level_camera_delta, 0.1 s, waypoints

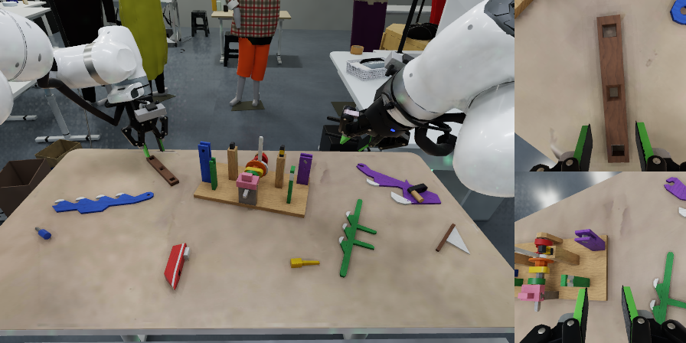R 212 313 522, -15 77 61, 93 32 -17, 36. L -310 496 750, 18 96 -19, -75 1 -66, 45. Camera 557, 1 61 80, 100 -2 0

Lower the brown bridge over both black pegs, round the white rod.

R500500500500501500501 L499510497500500500499
